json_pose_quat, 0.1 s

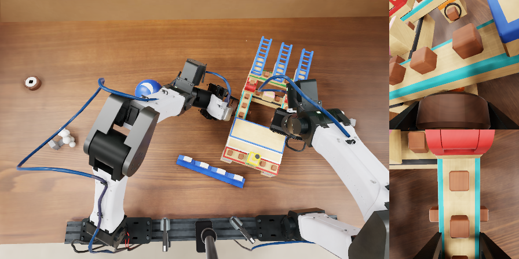R 293 -245 88, 32 -10 -94, -34 -94 -2, 31. L 367 -101 59, -5 -89 -45, -78 32 -53, 51. Camera 61 29 780, 30 -1 -95, -2 -100 0
{"right": {"position": [0.293, -0.245, 0.088], "rotation": [0.020, 0.970, -0.174, 0.168], "gripper": 0.031}, "left": {"position": [0.367, -0.101, 0.059], "rotation": [0.248, 0.359, -0.773, 0.461], "gripper": 0.051}}

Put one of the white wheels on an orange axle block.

{"right": {"position": [0.294, -0.247, 0.087], "rotation": [0.028, 0.969, -0.180, 0.167], "gripper": 0.000}, "left": {"position": [0.369, -0.103, 0.059], "rotation": [0.297, 0.402, -0.760, 0.415], "gripper": 0.010}}
